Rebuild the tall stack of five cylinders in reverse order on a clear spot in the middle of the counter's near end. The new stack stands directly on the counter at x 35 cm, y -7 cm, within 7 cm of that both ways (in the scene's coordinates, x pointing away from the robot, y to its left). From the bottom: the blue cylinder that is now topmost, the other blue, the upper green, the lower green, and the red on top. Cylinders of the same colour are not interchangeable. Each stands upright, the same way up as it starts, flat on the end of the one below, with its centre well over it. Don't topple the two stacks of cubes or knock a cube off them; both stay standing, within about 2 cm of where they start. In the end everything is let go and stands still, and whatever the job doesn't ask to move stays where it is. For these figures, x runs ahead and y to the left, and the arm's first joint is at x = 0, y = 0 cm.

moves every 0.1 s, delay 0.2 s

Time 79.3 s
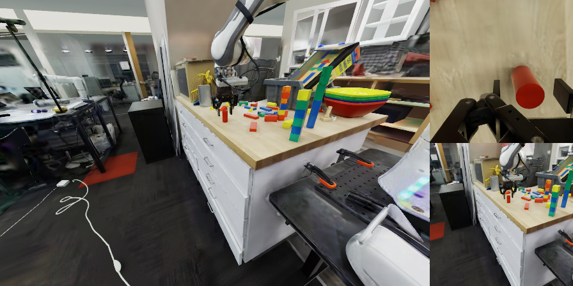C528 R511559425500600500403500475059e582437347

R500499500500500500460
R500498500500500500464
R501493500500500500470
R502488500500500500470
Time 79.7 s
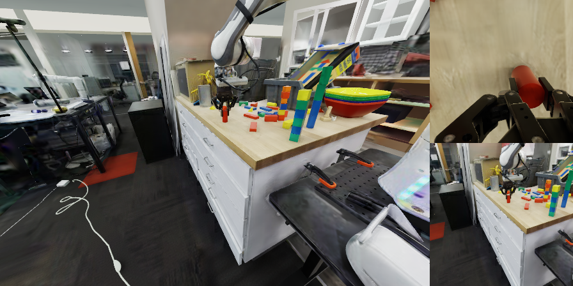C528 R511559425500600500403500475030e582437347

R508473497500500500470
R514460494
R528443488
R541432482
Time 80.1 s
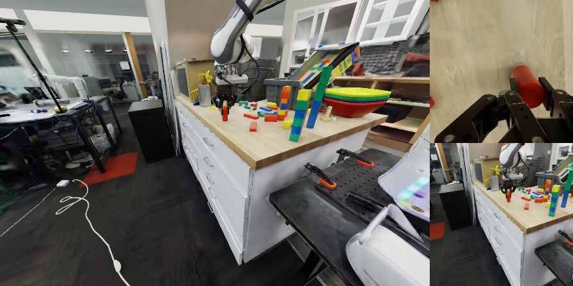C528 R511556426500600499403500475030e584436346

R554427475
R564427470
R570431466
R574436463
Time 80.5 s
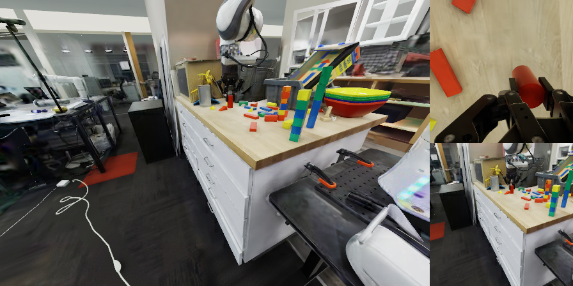C528 R520537424500600499403500475030e592427339

R576442462
R577446462
R579451462
R581454462
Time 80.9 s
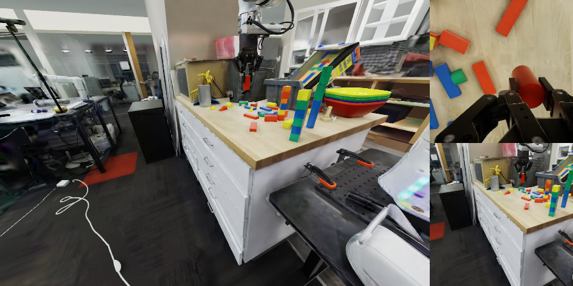C528 R539516416501600498403500475030e607417324

R583460462
R585464461
R586471461
R586477461
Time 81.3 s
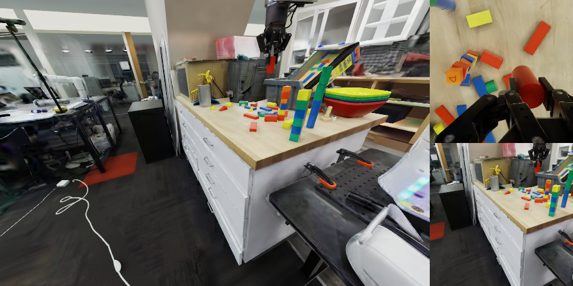C528 R561501407501600498403500476030e622414306

R582487462
R578495464
R564506469
R553513474
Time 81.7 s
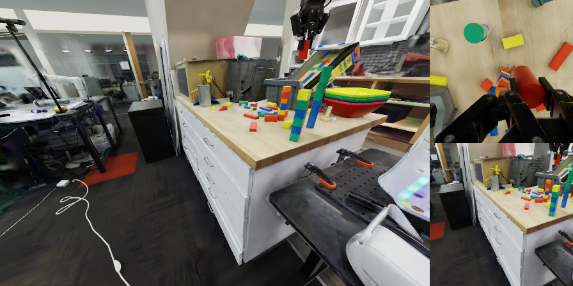C528 R587492397501600498403500476030e634416289

R534518482
R520520488
R510516494
R505511500
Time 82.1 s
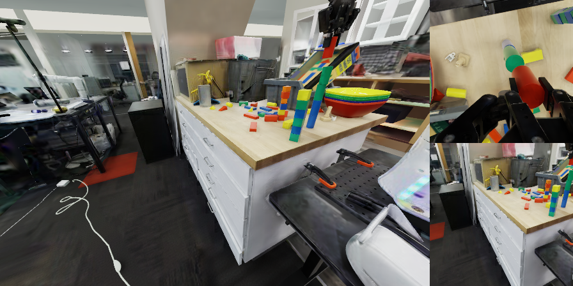C528 R602493390500600498403500476030e640421278

R503508503503499500490
R502506505503499501490
R502506505503499501490
R502505505503499501490
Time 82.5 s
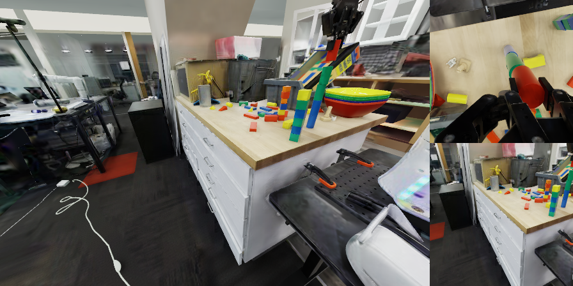C528 R603495388501600497403500476030e641422276

R502505503
R501503501
hold
hold
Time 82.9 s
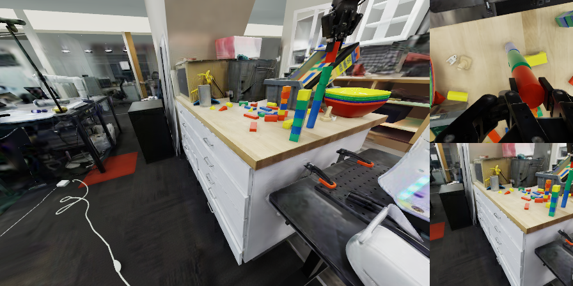C528 R604496389500600499403500475030e641422276

hold
hold
hold
hold
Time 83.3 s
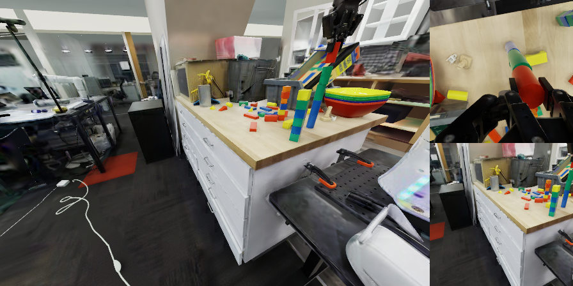C528 R604496389500600500403500475030e642422275

hold
hold
hold
R500502500
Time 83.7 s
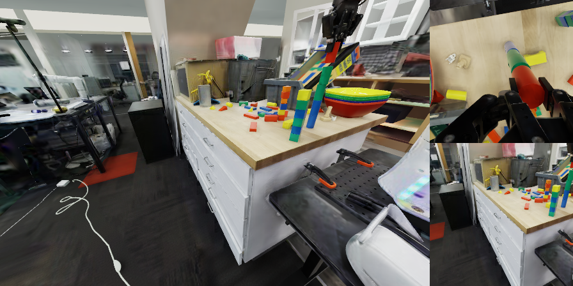C528 R604496389500600500403499474030e642422275

R499505500
R499506500
R499506500
R500505501
R500504501
R500503501
R500503501
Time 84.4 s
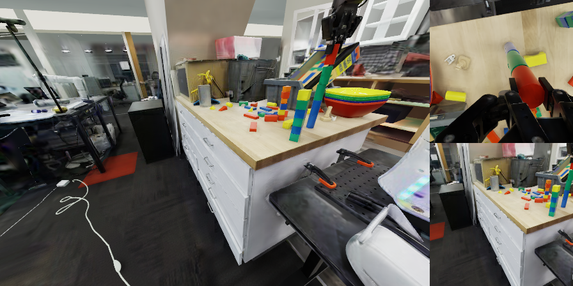C528 R603498389500600500403499474030e642422275

R499503501
R499503501
R500503501
R500503501
